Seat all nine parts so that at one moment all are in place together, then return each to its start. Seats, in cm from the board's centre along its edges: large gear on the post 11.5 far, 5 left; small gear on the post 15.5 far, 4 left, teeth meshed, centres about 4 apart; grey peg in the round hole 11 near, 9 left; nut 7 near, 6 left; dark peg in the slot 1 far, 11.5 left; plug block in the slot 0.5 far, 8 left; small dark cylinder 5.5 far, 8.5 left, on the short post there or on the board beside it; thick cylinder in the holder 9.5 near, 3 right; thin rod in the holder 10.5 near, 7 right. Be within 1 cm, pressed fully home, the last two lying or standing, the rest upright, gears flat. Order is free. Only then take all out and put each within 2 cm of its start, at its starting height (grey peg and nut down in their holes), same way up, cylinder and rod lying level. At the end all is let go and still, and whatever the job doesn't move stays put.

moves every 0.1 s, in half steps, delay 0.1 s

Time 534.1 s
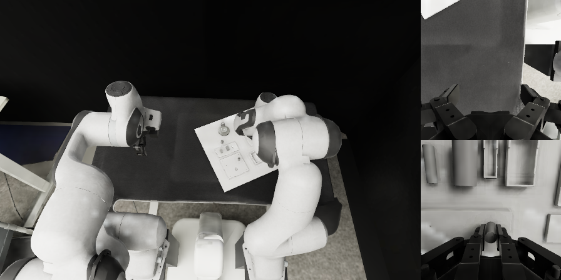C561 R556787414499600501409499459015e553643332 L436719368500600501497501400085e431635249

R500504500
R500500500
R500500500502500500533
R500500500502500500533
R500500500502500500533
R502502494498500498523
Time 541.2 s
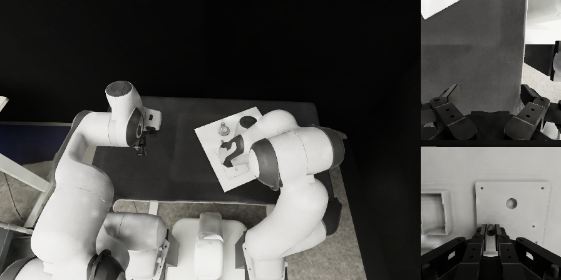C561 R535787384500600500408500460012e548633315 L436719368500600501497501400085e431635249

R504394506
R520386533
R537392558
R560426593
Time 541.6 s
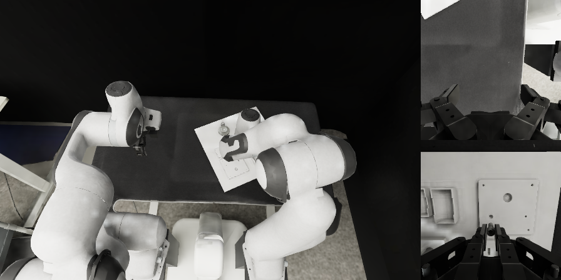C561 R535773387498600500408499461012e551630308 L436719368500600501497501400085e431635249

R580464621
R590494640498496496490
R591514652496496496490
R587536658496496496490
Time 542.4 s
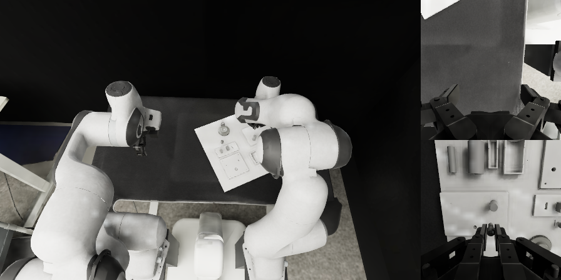C561 R557770424500600502408501460012e553639326 L436719368500600501497501400085e431635249

R525576561
R512554536
R503532522
R501518516
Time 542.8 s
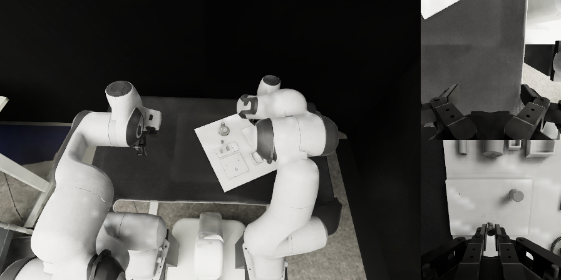C561 R560780430500600500408500460012e553646336 L436719368500600501497501400085e431635249

R501514514
R501514512
R501518512
R503518512
R503520512
R503520514
R503520514
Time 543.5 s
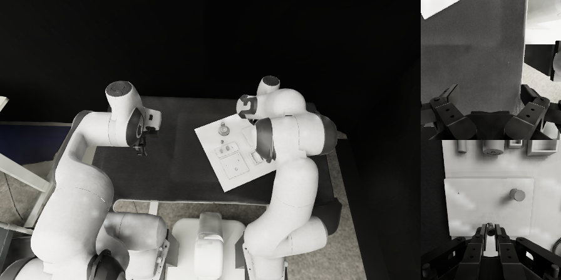C561 R560780430500600500408500460012e553647337 L436719368500600501497501400085e431635249

R503520514
R503518514
R503518514
R503518514
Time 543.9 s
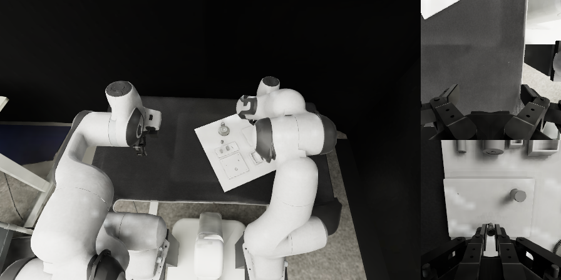C561 R560781430500600500408500460012e553647337 L436719368500600501497501400085e431635249

R501518514
R501516512
R500512510
R502508506
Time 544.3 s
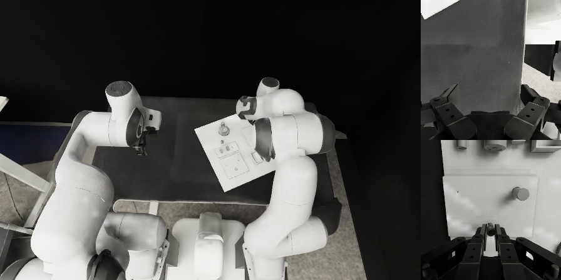C561 R560783431500600500409500459012e553648338 L436719368500600501497501400085e431635249

R502504506
R502504504
R500504502
hold
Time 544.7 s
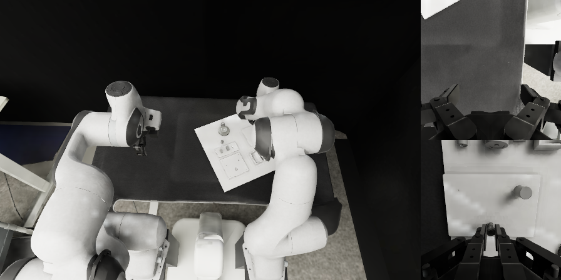C561 R561784431500600501409500459012e553649339 L436719368500600501497501400085e431635249

hold
hold
R500502500
R500502500
R500504500
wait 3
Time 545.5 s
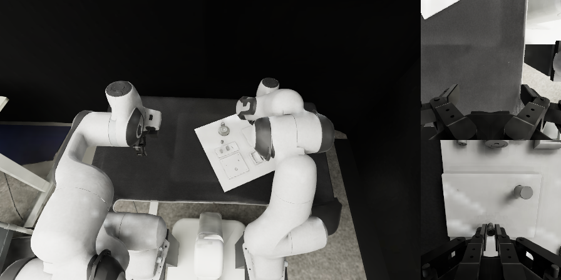C561 R561784431500600501409500459012e553649339 L436719368500600501497501400085e431635249

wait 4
R500506500
R500510500
R500512500
R502514502
R502512502
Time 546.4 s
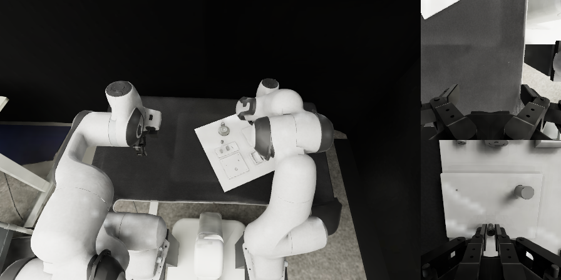C561 R561786431500600501409501459012e553650340 L436719368500600501497501400085e431635249

R500512500
R500510500
R500508500
R500508500
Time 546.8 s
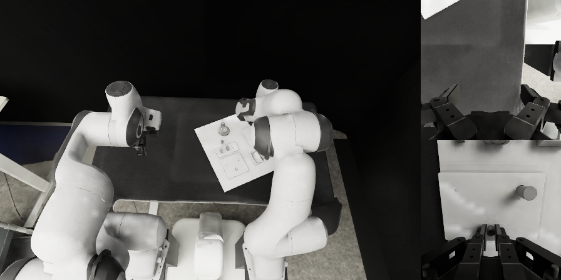C561 R561787431500600500409501459012e553651341 L436719368500600501497501400085e431635249

R502506500
R502506500
R502506500
R500506500
R500506500
R500506500
R502506500
R500506500
R500506500
R500502500
R500500500
R500500500500500500530
R500500500500500500530
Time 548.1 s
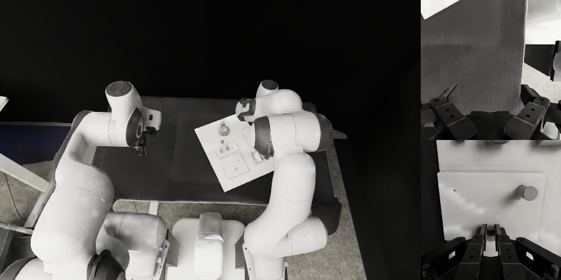C561 R561787431500600501409500459012e553651341 L436719368500600501497501400085e431635249

R500500500500500500530
R500498498500500500520
R500494500500500500506
R500490500
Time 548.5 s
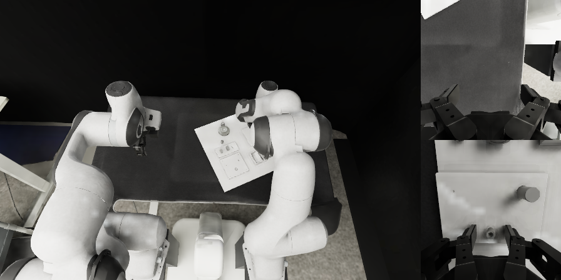C561 R561789431500600500409501459042e553651341 L436719368500600501497501400085e431635249

R500490500
R500492498
R500492496
R500494494
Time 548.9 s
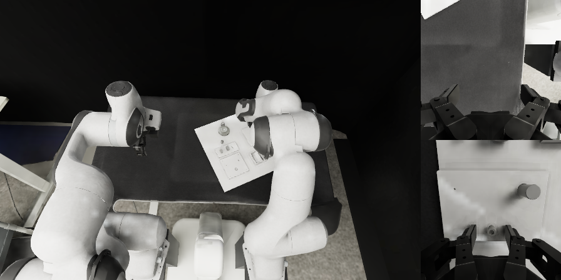C561 R561788432500600501409501459042e553651341 L436719368500600501497501400085e431635249

R500494494
R500494494
R500474494
R500456494
R500430494
R502412494
R489428482498500500480
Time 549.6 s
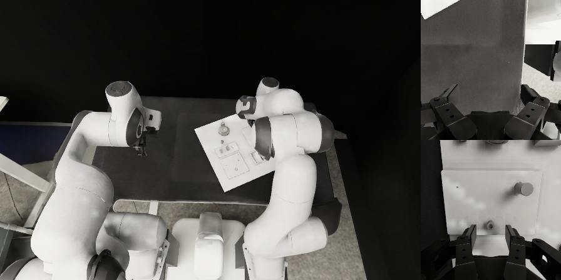C561 R560779433499600501409499459041e553648337 L436719368500600501497501400085e431635249

R479454469498500498480
R441482441498500496481
R408504414
R375510392
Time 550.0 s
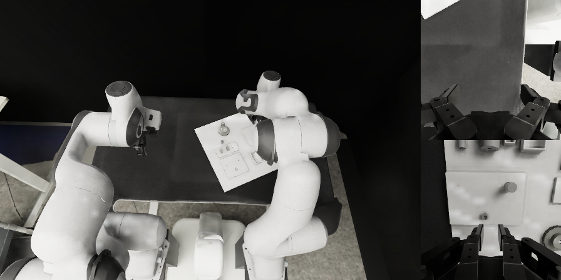C561 R554774429498600500409498458022e552643332 L436719368500600501497501400085e431635249

R358506380502502494500
R356502376504502494500
R362498374504504494500
R372512380504504494500
